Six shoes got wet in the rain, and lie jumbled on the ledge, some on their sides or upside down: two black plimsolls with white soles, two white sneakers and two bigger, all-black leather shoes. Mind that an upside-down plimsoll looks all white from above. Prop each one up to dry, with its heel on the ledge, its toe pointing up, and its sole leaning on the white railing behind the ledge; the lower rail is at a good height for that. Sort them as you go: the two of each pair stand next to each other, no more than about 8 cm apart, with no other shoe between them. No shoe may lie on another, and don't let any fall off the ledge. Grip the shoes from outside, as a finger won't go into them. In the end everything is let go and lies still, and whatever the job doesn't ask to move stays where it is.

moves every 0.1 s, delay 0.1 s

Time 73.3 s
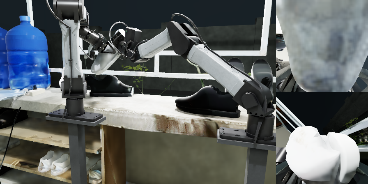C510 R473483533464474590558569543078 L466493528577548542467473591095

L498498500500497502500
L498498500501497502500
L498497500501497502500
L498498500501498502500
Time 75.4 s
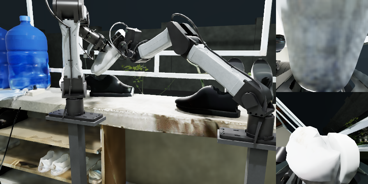C510 R473484533464474590558569543089 L465494528574550544464473590068

L501496501
L501495501
L501495501
R504504491 L501496501
R507507481 L500496502
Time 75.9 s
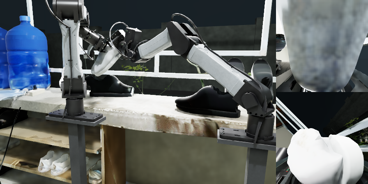C510 R473483532464474590558569543098 L466494528575550544464474590068

R513511469 L500496502
R513515460 L500497502
R514520455497499496500 L500497502
R516524455496498493500 L500497502
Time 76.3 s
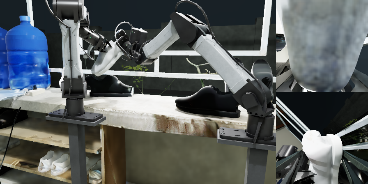C510 R479484523465472589557569544098 L466494528575550544465474590068

R531527456492492483500 L494494499502501505490
R544528457489487474500 L489490497502503509490
R551524456488482469500 L475485496504507519490
R557519460490479469500 L463484499507511527490
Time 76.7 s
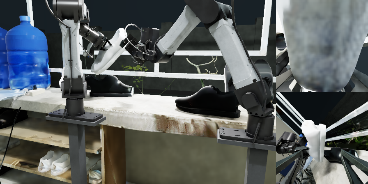C510 R492493507455492589566563540098 L466491525575553539469476592068

R555523458490476468500 L444491504512515535490
R551529456489474467500 L432498507516519539490
R548530456489472467500 L431508508518523541490
R547527456490472469500 L435514508518526542490
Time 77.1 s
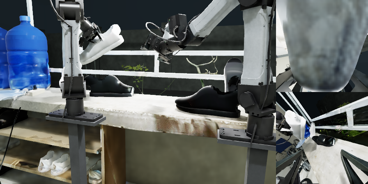C510 R516498495443526578578546542098 L452485524563570533489465593068

R547526458491471470500 L442517506516528541490
R546523461492471471500 L445518504514529540490
R546516466494471472500 L445521504512530539490
R547507471498470473500 L445523505510530539490
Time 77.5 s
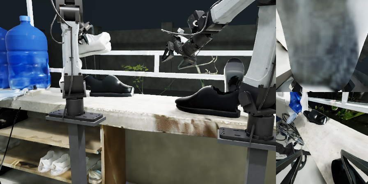C510 R537510479443562554581531550098 L438487527545583534529451582068

R551508473499469473500 L445525507508531538490
R555512474498469471500 L444526509508532538490
R557518476496469470500 L444529511506533538490
R559525478494469469500 L446532510504533537490
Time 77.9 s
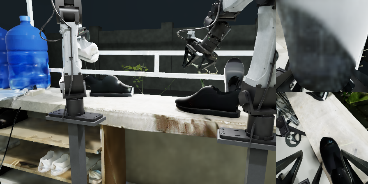C510 R557513466454583531574517565098 L425492531526590536567456560068

R556529482494472470500 L450541510499533536490
R553529484494475472500 L452548510495533535490
R542524488494480478500 L456556515494534534490
R534522489493484482500 L459560519493535533490
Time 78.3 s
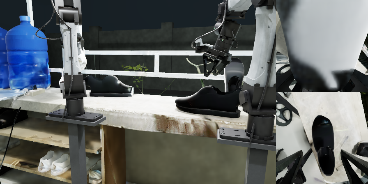C510 R573519458474595516560503580098 L414501539509591539593478528068

R521518493494489488500 L471565524492535529490
R513515495494493493500 L482569528491535526490
R507514496494496497500 L494561530493529520490
R504514496494498499500 L505551531494524515490
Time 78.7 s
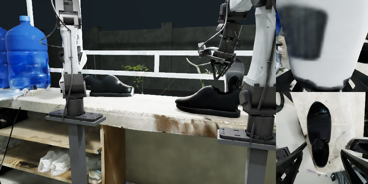C510 R580520458484598514552496586098 L407518551500592539600503494068

R502514496494498499500 L510534535498514509490
R502514496494498500500 L509520541503506506490
R502512496494499500500 L506506546509501503490
R501508497496499500500 L505500545512498501490
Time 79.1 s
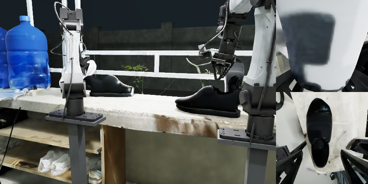C510 R580522457485598511550498586098 L413530564502592539597508476068

R500504498 L504501537512497499490
L505505531510496497490
L502507518506496497490
L500508509503496498490
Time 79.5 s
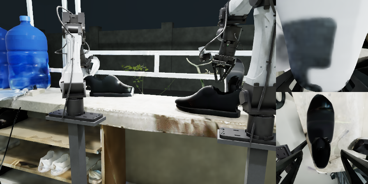C510 R581524457485598509550500587098 L416530576504585553597510476068

L498508504501496499490
L497509502500497500490
L497510500499497500490
L497510500499497500490
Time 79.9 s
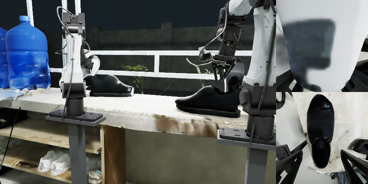C510 R581524457485598509550500587098 L416529578505583556597509477068

L497510499498497500490
L497511499498497501490
L497510499498497501490
L497510498498498501490
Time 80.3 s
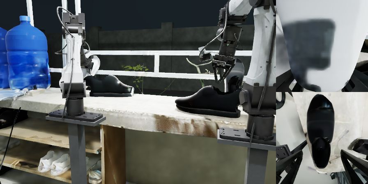C510 R581524457485598509550500587098 L416530579505583556597509478068

L496509498498498501490
L496508497498498501490
L496508497497498501490
L496507497497498501490
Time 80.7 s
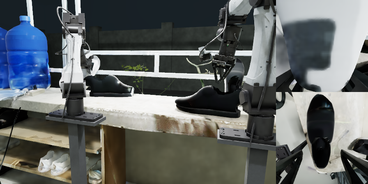C510 R581524457485598509550500587098 L416530579505582557597509478068

L497507497498498501490
L497506498
L497507497
L497506498
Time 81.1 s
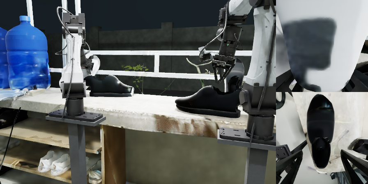C510 R581524457485598509550500587098 L416530579505582557597508479068

L497506498
L497505498
L497505498
L497505498
L497505498
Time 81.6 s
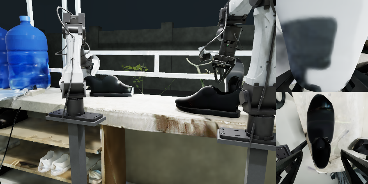C510 R581524457485598509550500587098 L416530579505582556598508479068

L498504498
L498504499
L498503499
L499503499
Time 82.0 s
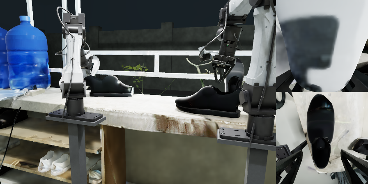C510 R581524457485598509550500587098 L416531579504583556598509480068

L499502500
hold
hold
hold
R497514500 L501501500499501500532
